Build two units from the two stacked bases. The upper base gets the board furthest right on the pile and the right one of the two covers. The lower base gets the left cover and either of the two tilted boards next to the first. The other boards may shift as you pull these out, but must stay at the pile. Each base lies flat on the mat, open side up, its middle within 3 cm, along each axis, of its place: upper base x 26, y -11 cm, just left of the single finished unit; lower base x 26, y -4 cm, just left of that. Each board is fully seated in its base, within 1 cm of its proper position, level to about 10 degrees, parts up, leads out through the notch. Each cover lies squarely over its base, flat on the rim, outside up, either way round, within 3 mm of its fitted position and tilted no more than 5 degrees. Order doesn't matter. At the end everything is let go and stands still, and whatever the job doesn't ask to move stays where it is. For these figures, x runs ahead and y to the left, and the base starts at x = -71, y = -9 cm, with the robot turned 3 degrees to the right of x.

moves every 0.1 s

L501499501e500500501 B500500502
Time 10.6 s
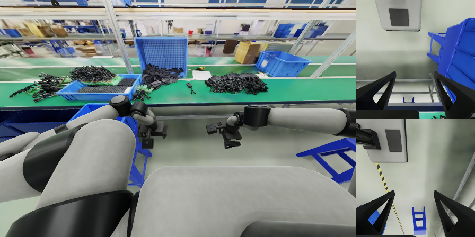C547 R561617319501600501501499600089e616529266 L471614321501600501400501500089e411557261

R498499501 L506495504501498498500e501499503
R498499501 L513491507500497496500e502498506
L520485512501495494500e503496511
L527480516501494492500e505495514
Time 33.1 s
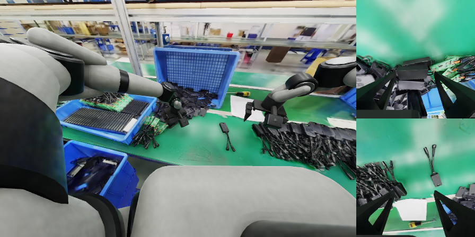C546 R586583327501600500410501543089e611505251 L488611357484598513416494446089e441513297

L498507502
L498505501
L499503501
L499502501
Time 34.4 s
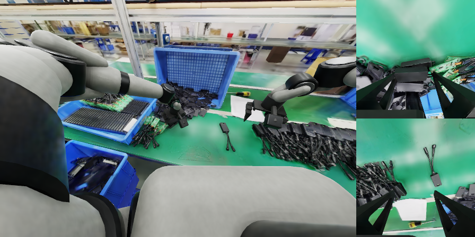C546 R586583327501600500410501543089e611505251 L488612357484598514417494445082e441513297

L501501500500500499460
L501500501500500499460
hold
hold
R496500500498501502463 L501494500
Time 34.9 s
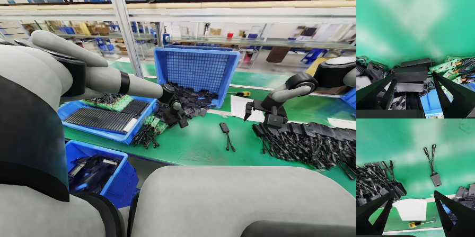C546 R586583327500600500410500543083e611505251 L488612357484598514417494445082e441513297

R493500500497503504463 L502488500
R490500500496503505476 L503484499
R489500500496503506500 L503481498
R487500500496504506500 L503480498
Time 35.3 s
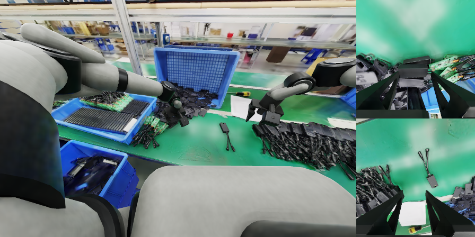C546 R582583327493600496412496547051e611506253 L489608357485598515416495445064e440511296

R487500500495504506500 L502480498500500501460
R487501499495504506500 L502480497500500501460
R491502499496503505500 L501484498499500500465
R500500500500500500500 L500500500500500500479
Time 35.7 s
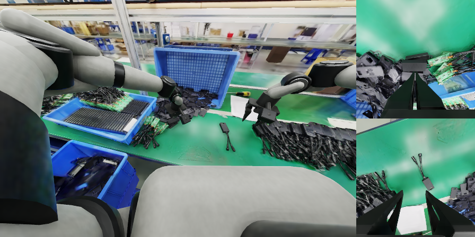C546 R578583327487599492414493551051e611506254 L490603356485598515416496446001e440508295

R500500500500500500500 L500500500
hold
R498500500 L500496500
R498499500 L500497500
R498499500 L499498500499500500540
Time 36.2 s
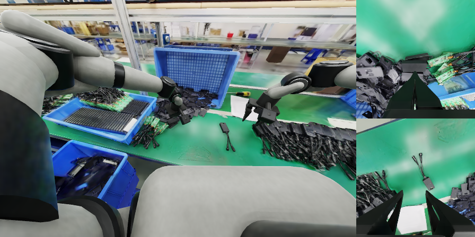C546 R579583327487599492414493551051e611506255 L490604356485598515416496446004e440509295

R498500500 L497499501499501500540
L496499502499501500536
L497500502499502500516
L498499501499501500540
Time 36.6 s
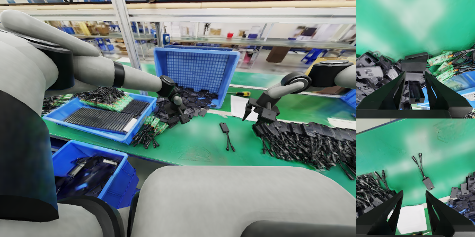C546 R578583327487599492414493551051e611506255 L489604357485598515415495447051e440509295

L499499500500500500540
L500499500500500500532
L499499500500500500512
hold
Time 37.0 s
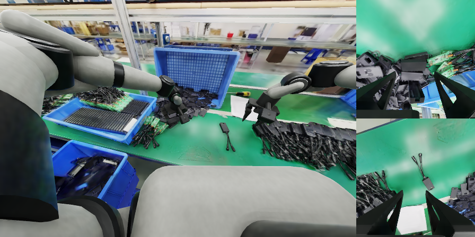C546 R578583327487599492414493551051e611506255 L489604357485598515415495447089e440509295

hold
hold
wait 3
L500503500
L499506501
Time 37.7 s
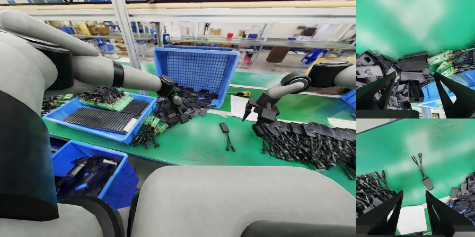C546 R578583327487599492414493551051e611507255 L489604357485598515415495447089e440509295

L499509501
L499509501
L499508501
L501508502
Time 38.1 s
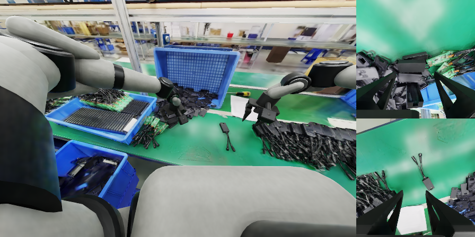C546 R578583327487599492414493551051e611507255 L488606357485598514416494447089e439510295

L501508502
L501508501
L501508500
L501508500
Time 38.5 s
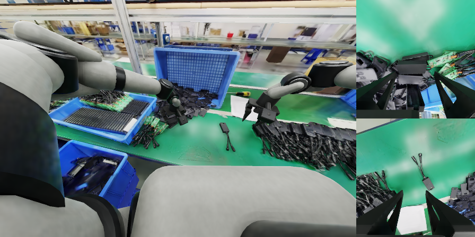C546 R578583327487599492414493551051e611507255 L487608358485598514416495447089e440511296

L501508500
L501508500
L500508500
L500509500
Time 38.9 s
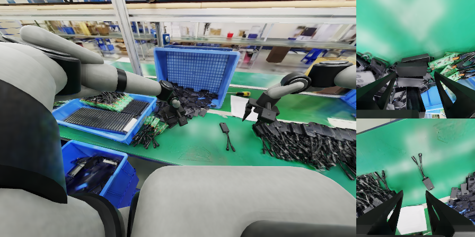C546 R578583327487599492414493551051e611507255 L487609358485598514415495447089e440512296

L500509501
L501508500
L501506499
L501504499
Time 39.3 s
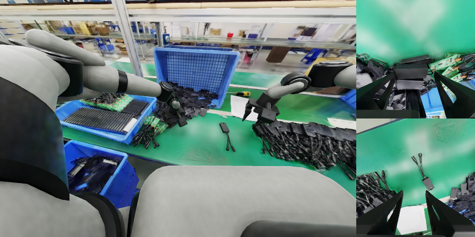C546 R578583327487599492414493551051e611507255 L487611358485598514415495447089e440513297

L501503500
L501503500
L501503500
L501503499
L501502500
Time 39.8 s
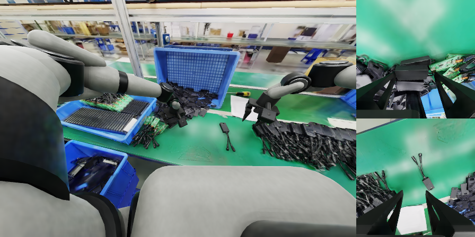C546 R578583327487599492414493551051e611507255 L487612358485598514415495447089e440513297

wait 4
L500501500
L500502500
hold
hold
L500501500500500500460
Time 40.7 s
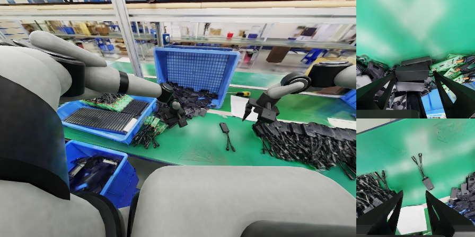C546 R578583327487599492414493551051e611507255 L487612358485598514415495447086e440514297

L500501500500500500460
L502501500500500499460
L502501500500500500460
L501501500500500500460
